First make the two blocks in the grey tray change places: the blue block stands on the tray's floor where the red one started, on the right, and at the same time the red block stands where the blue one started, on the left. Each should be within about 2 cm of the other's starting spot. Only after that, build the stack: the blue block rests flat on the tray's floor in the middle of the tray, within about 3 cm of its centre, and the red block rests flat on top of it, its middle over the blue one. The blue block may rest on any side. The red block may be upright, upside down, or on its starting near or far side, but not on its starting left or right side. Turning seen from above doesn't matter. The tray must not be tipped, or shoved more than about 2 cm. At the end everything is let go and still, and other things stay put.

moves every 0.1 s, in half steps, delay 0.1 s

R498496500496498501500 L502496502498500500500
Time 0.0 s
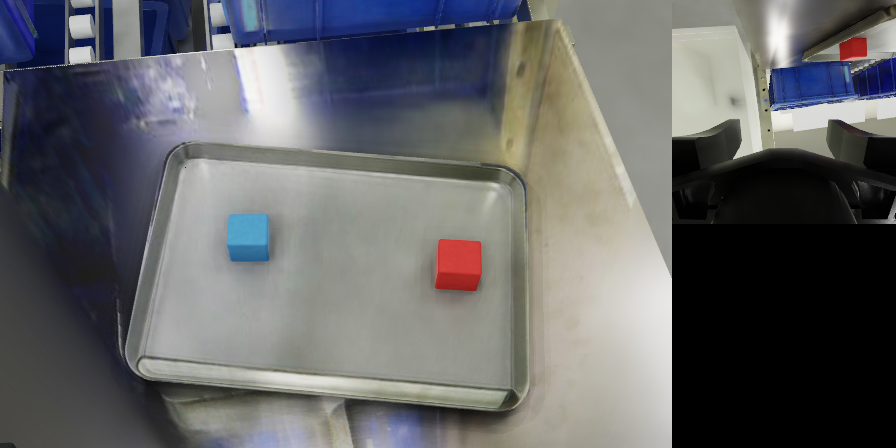C559 R581648309473517595404489474086 L435642289490513599401506490086

R496492501494498501500 L503492504494502497500
R483472510475494503500 L513470522481506494500
R469448520461492503500 L522446537469510490500
R446426544447492503500 L537412573459514489500
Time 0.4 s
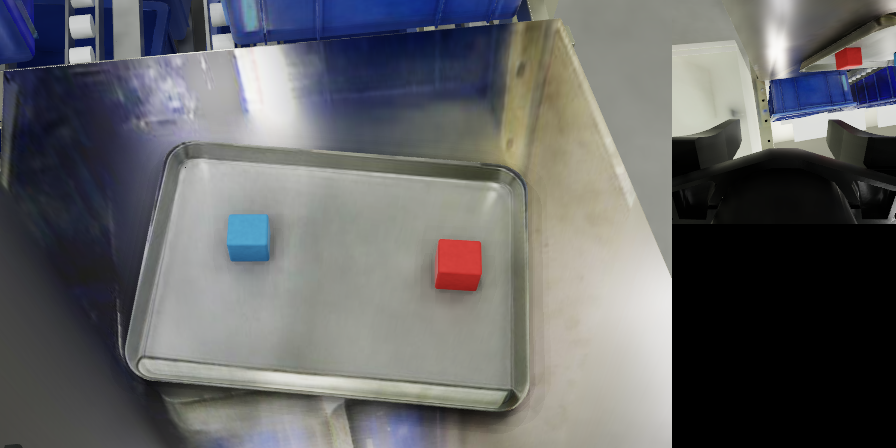C559 R580649310471527592405486474086 L436644290492524597401506490086

R427422563439494502500 L546398603455514488500
R409440579438500498500 L556420628453512488500
R402456588443506491500 L563442639453508492500
R398482592452512484500 L569476644454506498500
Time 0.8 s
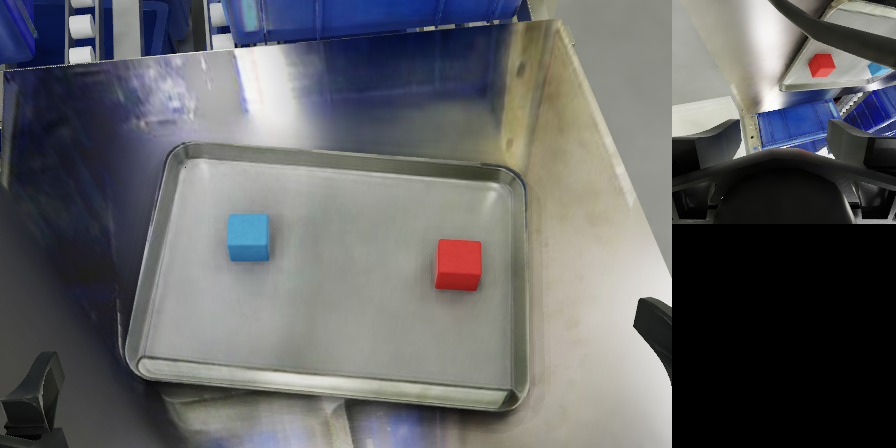C559 R565639320467561572406475478086 L445635308502555583401511496086

R394500589458514481500 L575494642458504501500
R391520579465516477500 L580518635461502503500
R392530571471518476500 L583530627465500506500
R395542561479520475500 L582546615469500508500
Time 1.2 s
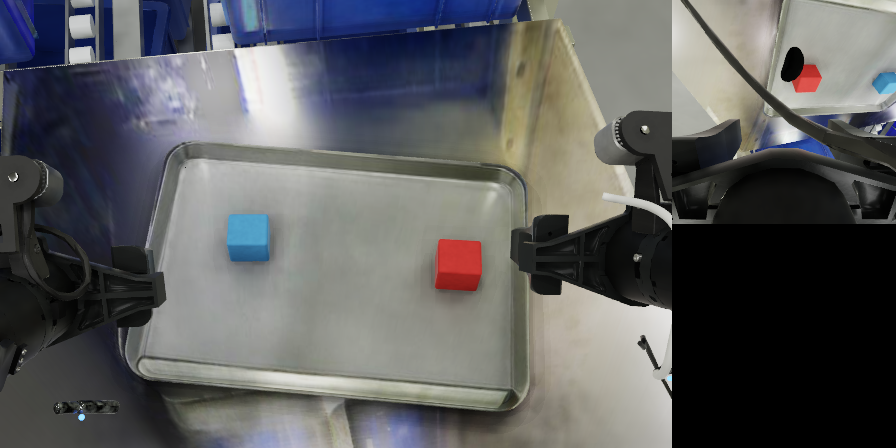C559 R544646334480582554402482491086 L458644331503578563400507496086

R399548552483520472500 L581554605472498511500
R419544538491518475500 L572548582479498509500
R436532528497518475500 L560536564485498510500
R469504520502514482500 L539502541495498507500
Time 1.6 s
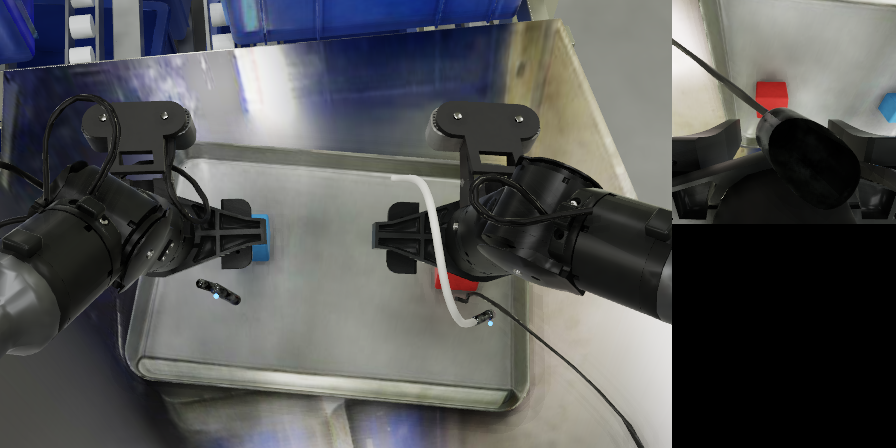C559 R527660340494589545400494499086 L469661344498588548400501495086

R494480515506510487500 L521474527
R513458512509506493500 L508450517506498501500
R523448513511506495500 L500438512508498499500
R525444511511504495500 L499432510510498499500
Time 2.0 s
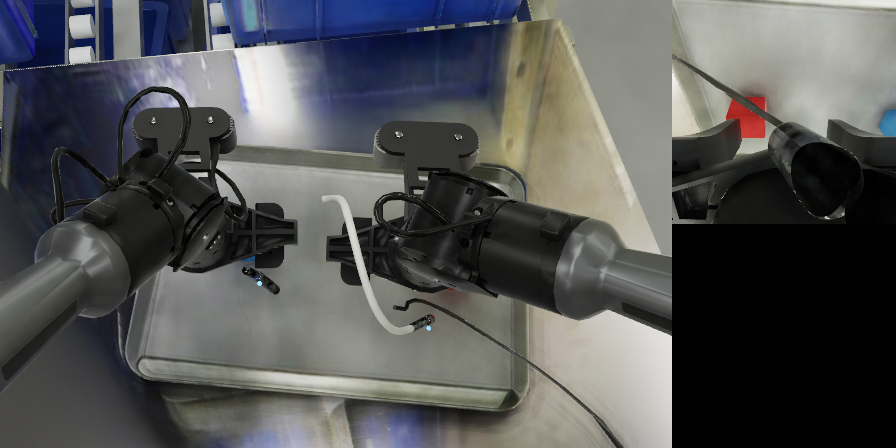C559 R521666340500590543400498502086 L474668347496590543400498495086

R525444511511504495500 L499432508510498499500
R525444511511504495500 L499432508510498499500
R525444511511504495500 L499432508510498499500
R521450509509504495500 L499440504508498499500
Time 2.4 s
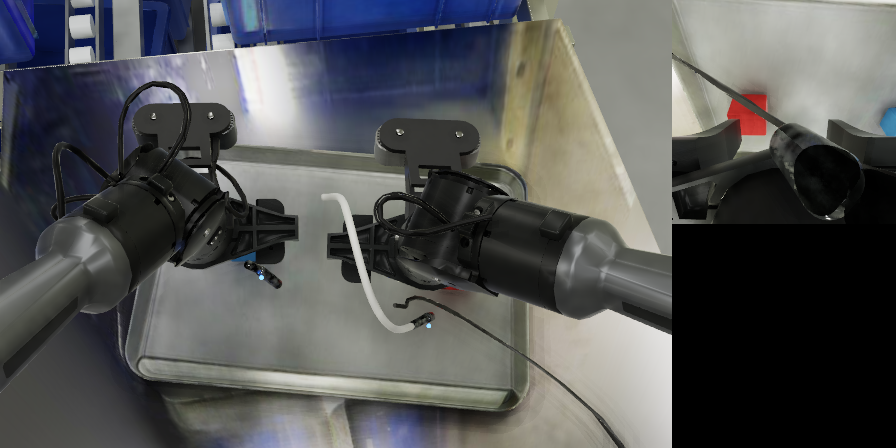C559 R522664341501589545400500503086 L473665348496590544400498495086

R516464504506502497500 L500456502508498499500
R510482501 L500476500
R506494499 L500492500
hold
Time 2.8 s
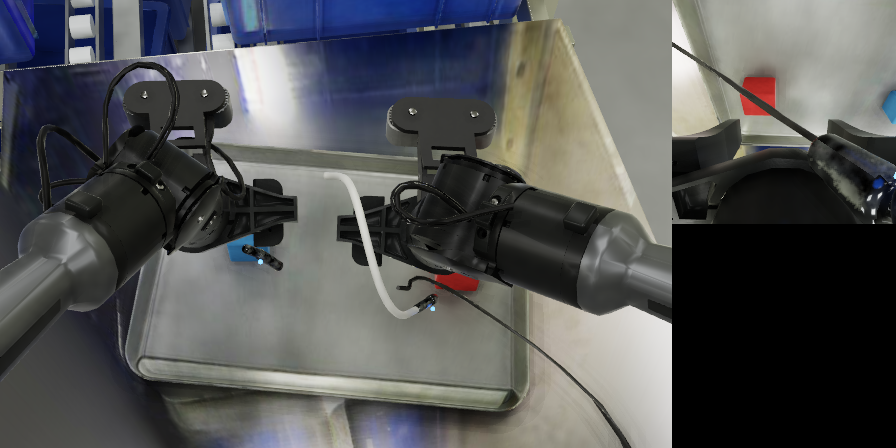C559 R524659342502588547400500504086 L474660348496588547400498494086

hold
hold
hold
R502502500 L502502502
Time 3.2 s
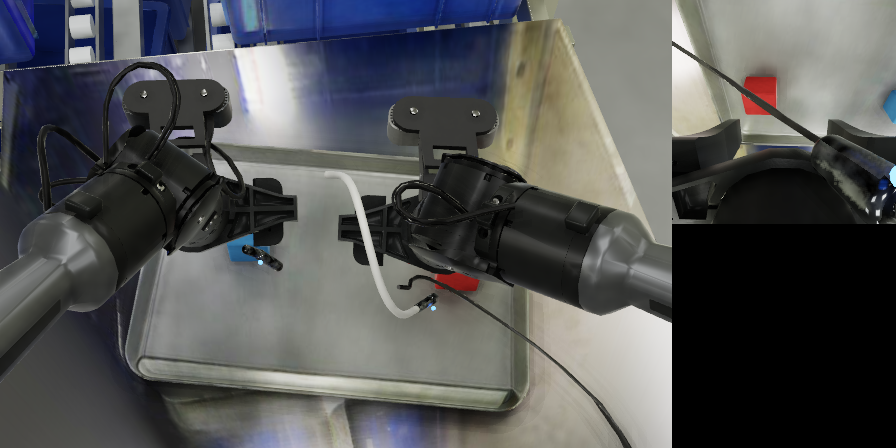C559 R524659342502588547400501504086 L474660348496588547400498494086

R504502501
R510502503 L509502507
R515502506 L517500512
R523502509498502500500 L522502515498502500500
R527502513 L524508515
R527518513 L524524515
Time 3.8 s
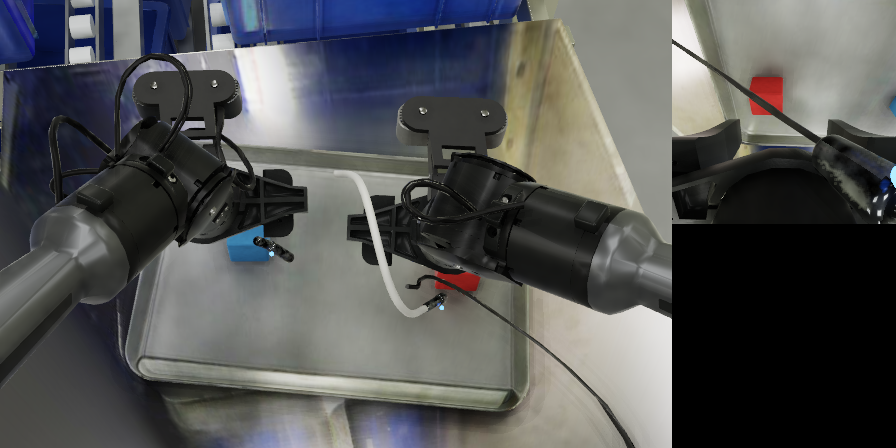C559 R527659342504588547400502505086 L476658350496588548400499495086

R525536513500502502500 L527540513
R517558512500500502488 L523558513498500502488
R512574514500500502488 L518568514500502500488
R507574511500500502493 L513564512502502500493
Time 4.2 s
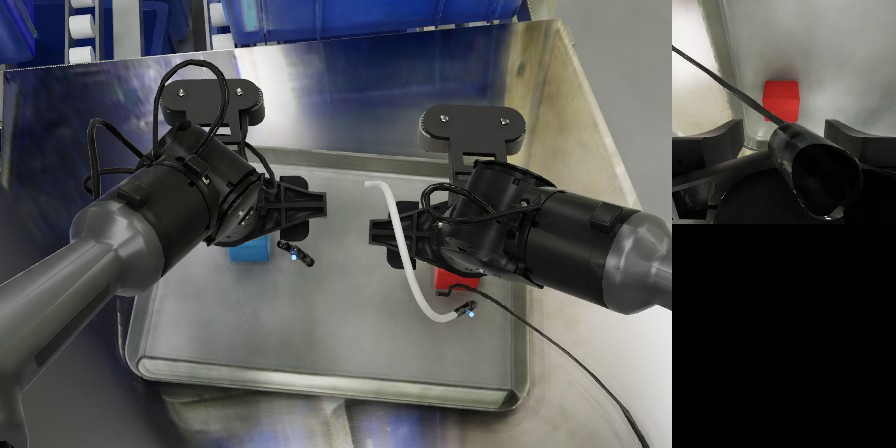C559 R531666343504588547400502505075 L480666352496589546400498495075

R503572508 L507560505
R499552506 L502544500
R499534506 L500530498
R501522504500502502488 L500516498500500500488
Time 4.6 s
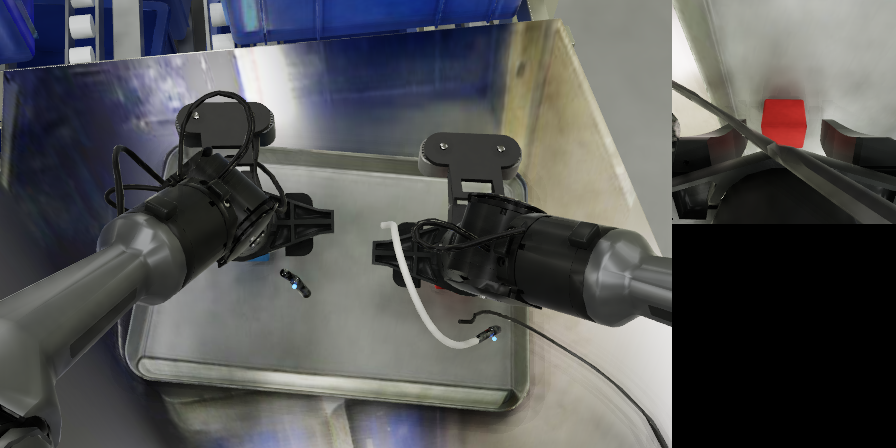C559 R531673344504588547400501505074 L481672353496588547400498495074

R502516502498502500488 L500512498498500500488
R502516502498502500495 L500510498498500500494
R502514502 L499510496
R502514502 L500510498
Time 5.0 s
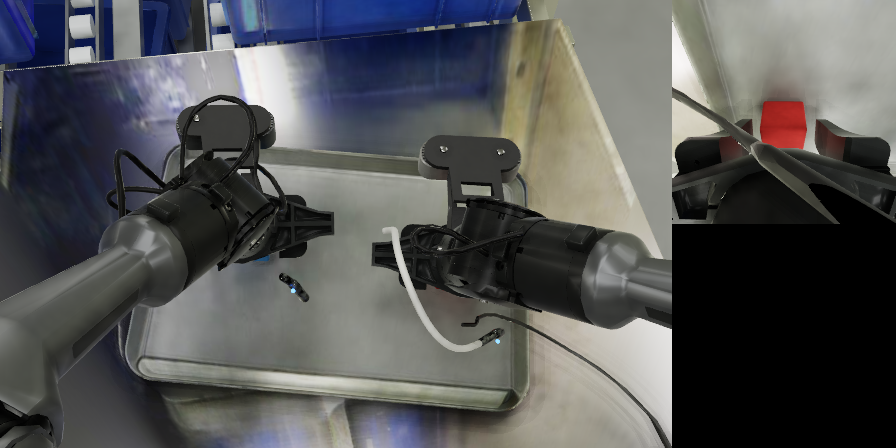C559 R531674344504588547400501505062 L481673353496588547400498495062

R502510502 L500508498
R502506502498502500460 L498506498498500500460
R500504500500500500460 L498504498500500500460
R500500500500500502460 L498502498500500500460
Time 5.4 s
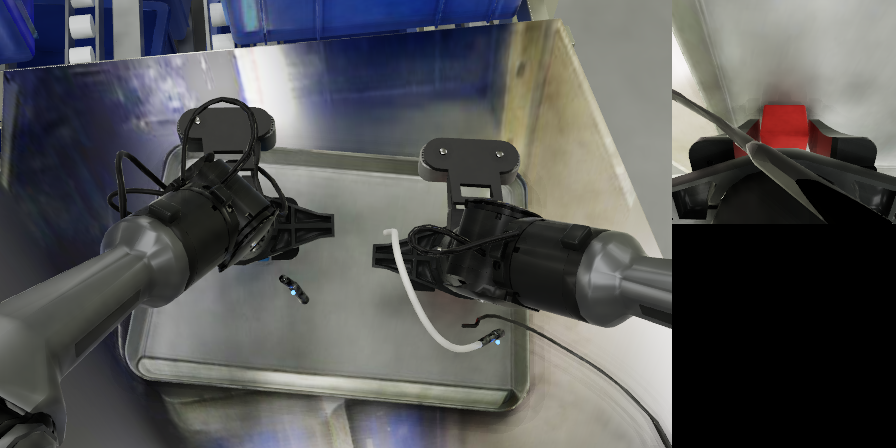C559 R532675344504588547400502506038 L481674353496588547400498495036

R498500500500500502462 L498502498500500500465
R500500500500500500462 L498500498500500500465
R500500498500500500462 L498500500500500500465
R500492498 L498486500
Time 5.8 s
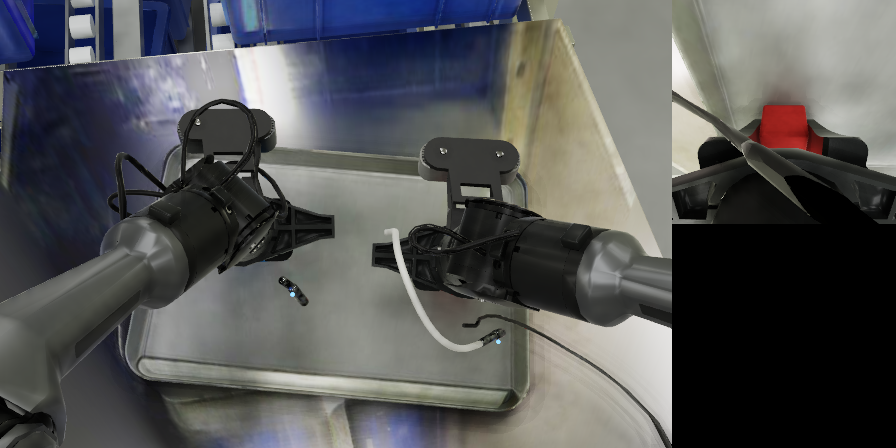C559 R531675345504588547400501506038 L481674353496588547400498495036

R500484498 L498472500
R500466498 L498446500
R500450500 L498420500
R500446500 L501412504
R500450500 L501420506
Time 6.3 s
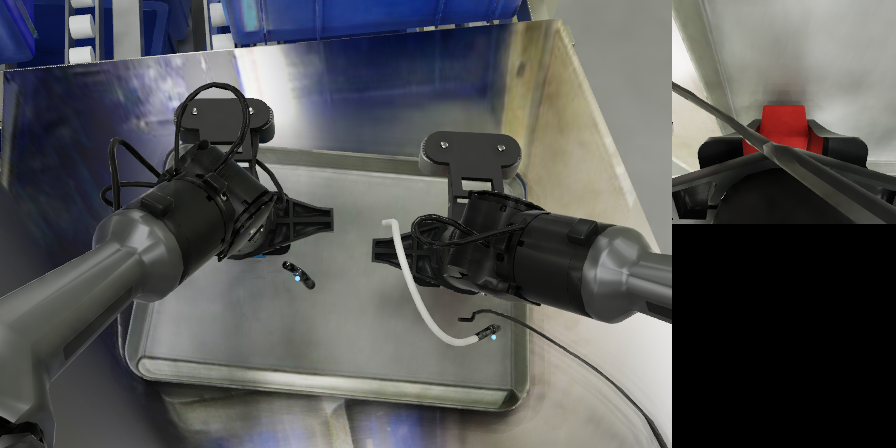C559 R531671345503588547400501506038 L481666352496589546400498495036

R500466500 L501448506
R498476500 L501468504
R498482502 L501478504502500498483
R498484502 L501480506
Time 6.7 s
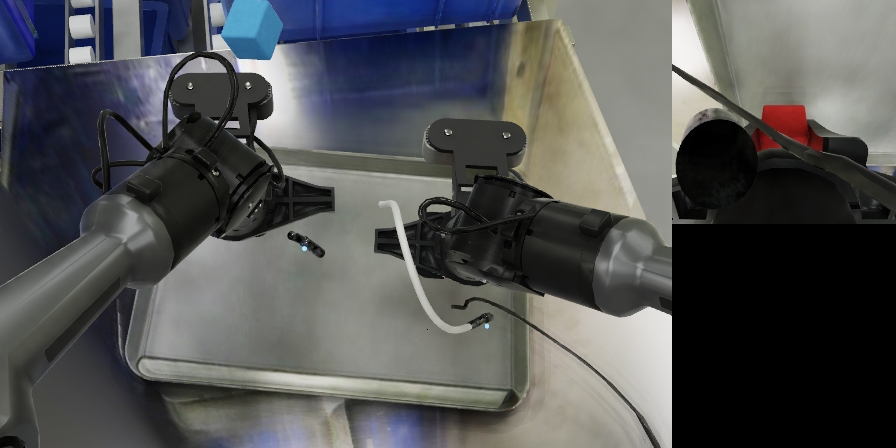C559 R532669344504589546400502506038 L481663352496589545400497495000

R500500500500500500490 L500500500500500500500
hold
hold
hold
